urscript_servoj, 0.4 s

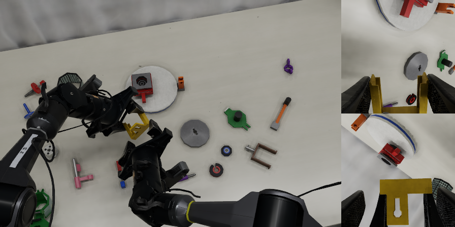R joints 63 116 -69 -80 53 -100, 331 32 136, 87 2 -50, -35 74 -58, 75. L joints -17 115 -81 -42 50 -16, 392 59 122, 11 -57 -81, 36 -74 57, 59. Camera -6 9 986, 42 -5 -91, -13 -99 0
servoj([1.0972, 2.0160, -1.2088, -1.3945, 0.9236, -1.7535]) # right
rq_move(64) # right
servoj([-0.2995, 2.0074, -1.4098, -0.7298, 0.8700, -0.2801]) # left
rq_move(103) # left

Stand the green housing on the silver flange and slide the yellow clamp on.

servoj([1.0516, 2.0627, -1.2420, -1.4357, 0.8641, -1.7391]) # right
rq_move(68) # right
rq_move(208) # left
